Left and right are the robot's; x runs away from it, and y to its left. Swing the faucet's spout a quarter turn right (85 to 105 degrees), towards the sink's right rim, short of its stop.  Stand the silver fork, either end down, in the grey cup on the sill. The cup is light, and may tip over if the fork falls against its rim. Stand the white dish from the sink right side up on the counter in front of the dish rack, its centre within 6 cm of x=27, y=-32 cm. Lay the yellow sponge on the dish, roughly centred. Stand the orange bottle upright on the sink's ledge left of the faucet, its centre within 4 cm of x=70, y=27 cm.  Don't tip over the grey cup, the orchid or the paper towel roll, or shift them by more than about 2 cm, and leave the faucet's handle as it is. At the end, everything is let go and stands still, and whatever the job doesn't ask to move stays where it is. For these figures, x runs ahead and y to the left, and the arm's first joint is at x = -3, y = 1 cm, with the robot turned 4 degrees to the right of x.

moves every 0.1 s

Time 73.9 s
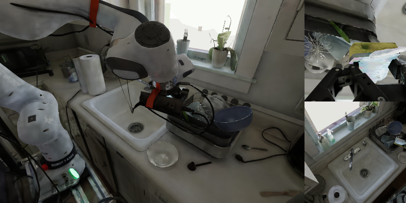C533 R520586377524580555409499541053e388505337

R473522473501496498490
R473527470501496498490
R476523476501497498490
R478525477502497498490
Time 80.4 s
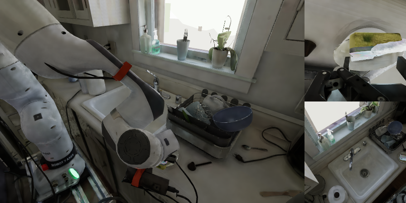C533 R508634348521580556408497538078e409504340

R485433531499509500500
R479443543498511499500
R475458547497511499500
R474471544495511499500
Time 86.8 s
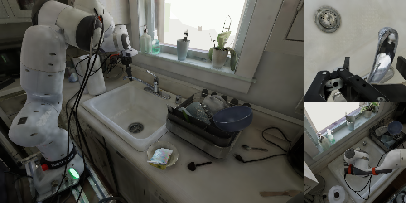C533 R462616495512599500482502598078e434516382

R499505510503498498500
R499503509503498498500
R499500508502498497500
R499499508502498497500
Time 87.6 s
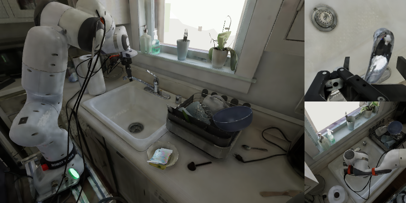C533 R461617497513599502481501598078e435517383

hold
hold
hold
hold
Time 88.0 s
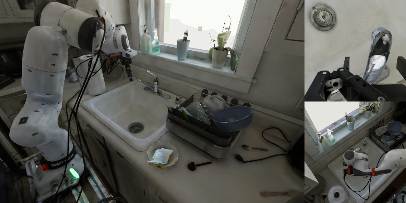C533 R461617498514599503481500598078e435517383

R503500484500492500463
R506500469500484500463
R505500468500485500466
R508499458499481500477
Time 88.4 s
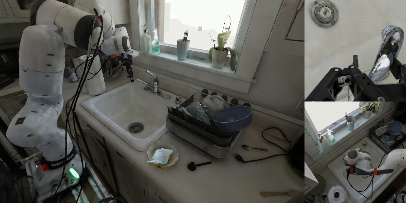C533 R464618494513599505471499596049e434515379

R509498452499478500488
R506498459498482499500
R511499455498481498500
R514500453498478498500
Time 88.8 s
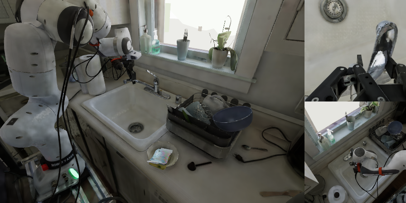C533 R467617485510599508454497589042e429510372

R510501462498482498500
R518502459498481497500e443483499
R520503460498479497500e425486515
R517502466498482496500
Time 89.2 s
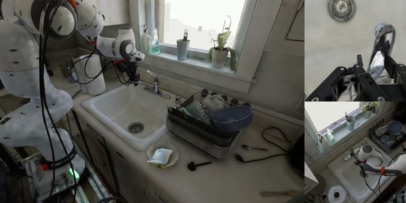C533 R470616476505599513438493578042e419507369

R515503473496488494500
R520503471496486493500e454497516
R526503469497481495500
R523503473498484497500
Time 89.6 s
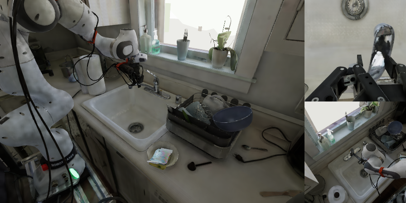C533 R476617469508599511428498569042e409505372

R528502473499481498500
R530502474500478498500
R522502481500482499500
R526502481500480500500
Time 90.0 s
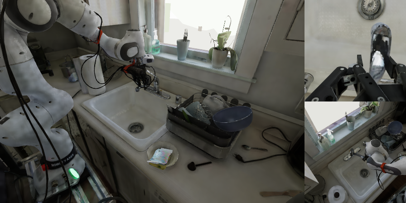C533 R485617463508599511418500557042e409505372

R529502483500477500500
R523502488500481501500
R530502489501480501500
R536502490501477502500
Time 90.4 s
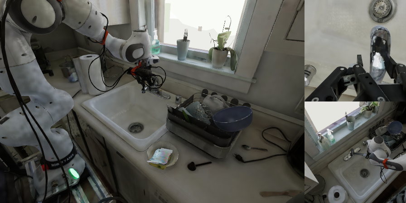C533 R494617458508599512408503540042e415506369

R528501493501481502500
R530501496501481504500
R528501498500481504500
R527499498500480504500
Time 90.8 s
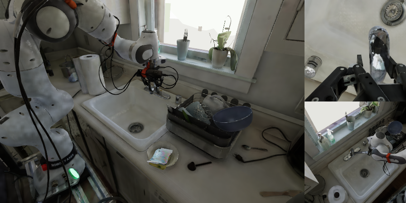C533 R503617456507599513403503524042e426508364

R518499500500485504500
R515500501500487504500
R513499502500487503500
R512499502499488502500
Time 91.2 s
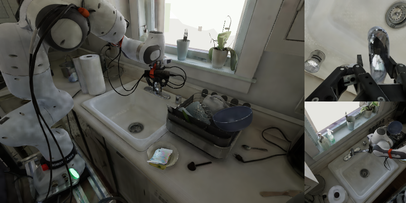C533 R509618456504599514401502513042e434511361

R511498502499489502500
R510498501499490502500
R509498501499490502500
R509498501499491502500
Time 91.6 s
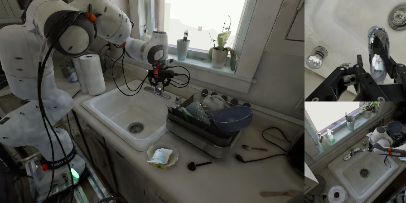C533 R512618456503599514400502507042e438513360

R509498500499491502500
R507498500500492502500
R504498500500494502500
R502498499499495502500
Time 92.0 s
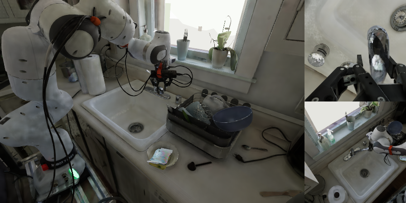C533 R514618456502599515400501503042e441514360

R500498499499496502500
R499498499499496502500
R499498499499496502500
R499498499499497501500e499500503
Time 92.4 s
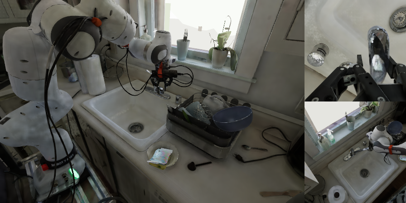C533 R515618456501599514400501501042e441515360

Re499499503
hold
hold
hold
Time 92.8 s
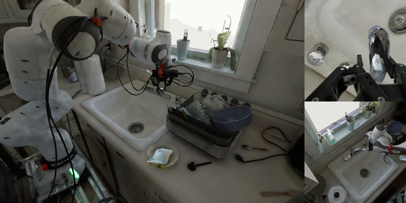C533 R515617456500599514400501499042e441515360

hold
R499477495500501501538
R498454491500501501538
R495450477499502500535
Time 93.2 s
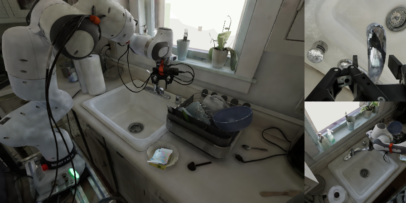C533 R514612456497599515400498499060e439513360

R492455464498502498525
R488468454496503498515
R484483447494504497505
R482495442493505497500
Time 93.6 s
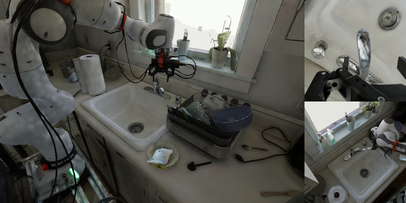C533 R511599448495598518400495500080e424507362

R482501438492506496500
R488505448491506495500e431495540
R490504446491506494500e438500534
R489503446492506496500
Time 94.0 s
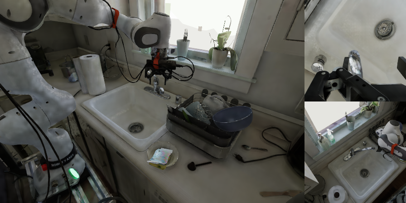C533 R507598436497599514400496504080e406505371

R486502443493506498500
R489503454494505498500
R488504454495505498500
R487505452495506498500
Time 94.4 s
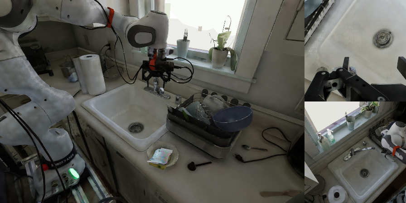C533 R504597424498599512400497507080e396505375

R485505445495506499500
R488506455495505499500
R488507454495506499500
R488509452495506499500
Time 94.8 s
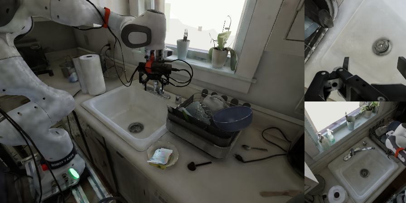C533 R502596413498600509401497511080e389506377

R488510446495506500500
R490510455496505500500
R492511454496506500500
R492513452496506500500
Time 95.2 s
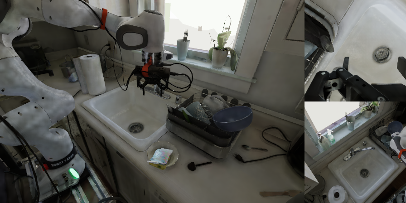C533 R500596403499600507401498514080e385507378

R493515446495507501500e490503502
R494514455496506501500e493502502
R496515452495506501500
R498517449494506501500
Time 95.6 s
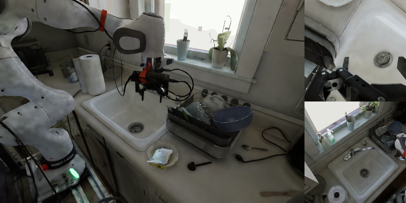C533 R499598391498600508402496519080e383507377

R500519442493506501500
R501517451493505500500
R504520450493505500500
R507522449493505500500
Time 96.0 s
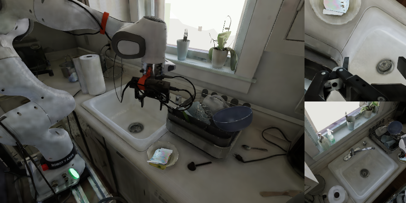C533 R499600380497600506403495523080e384507377

R509525443492506500500
R508522453494505500500
R509524453494505500500
R511526452494505500500
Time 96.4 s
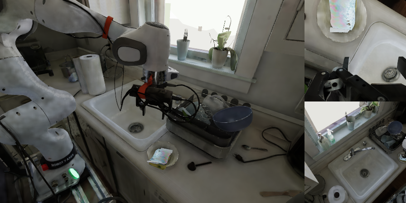C533 R501603371497600503404496527080e387507377

R512529446493505501500e527493486
R509525456495504501500e523494487
R510531460496504501500
R511537462496504501500
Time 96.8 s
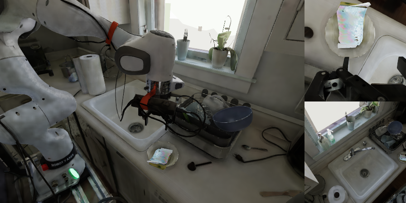C533 R504609359496600501405496531080e393505373

R511542461495504500500
R508537468495504501500
R507536477496504501500
R507534484496503500500
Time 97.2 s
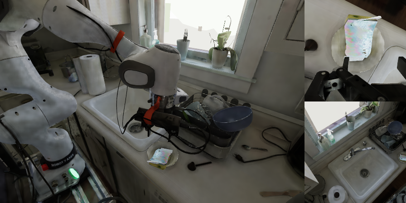C533 R506617352496600500405496532080e400504369

R506533488496503500500
R505531490496503500500
R503528490496503500500
R503525491496503500500
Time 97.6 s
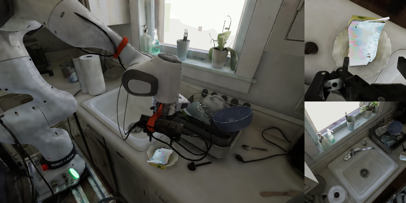C533 R508623351495600500405495532080e405504366

R502522491496503499500
R502521491496503499500
R501521491496503499500
R501521491496503500500
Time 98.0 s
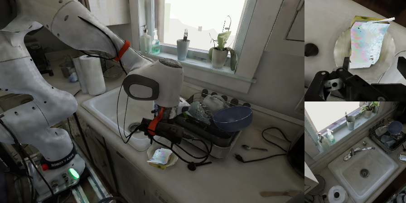C533 R509625351495600500405496532080e407503364

R500518491496503500500
R500515492496503500500
R500512493496503499500
R500510493496503499500
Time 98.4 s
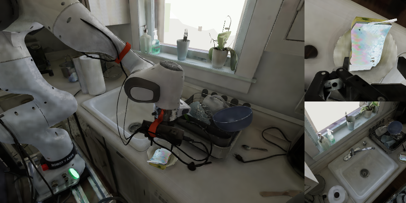C533 R509627350495600500405495532080e408504363

R500510493496503499500
R500510493496503499500
R499509494497502499500
R499507496
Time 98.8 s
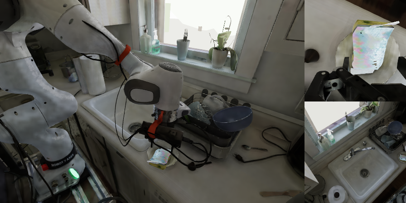C533 R509629349496600497406497534080e409504363

R499504498
hold
hold
hold
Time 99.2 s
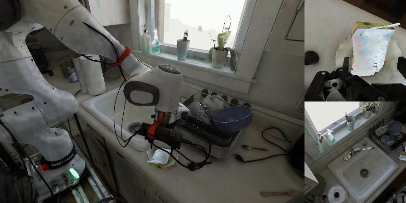C533 R509630349496600496406497534080e410504363

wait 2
R500507499
R499515499500501501500
R499515499
R499519500
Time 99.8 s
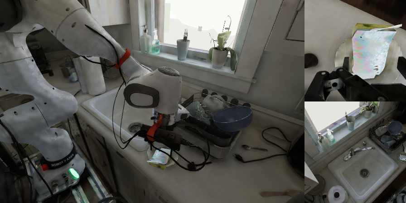C533 R508633348496600496406497535080e411504362

R500519500
R500519500
R500514501
R500512501
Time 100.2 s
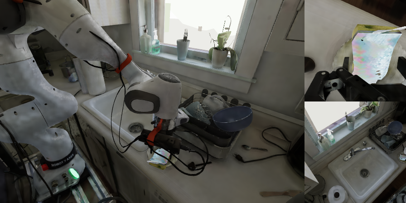C533 R508637348495600496406497535080e414504359

R500511500
R500511500
R499512500501501500500
R499512500
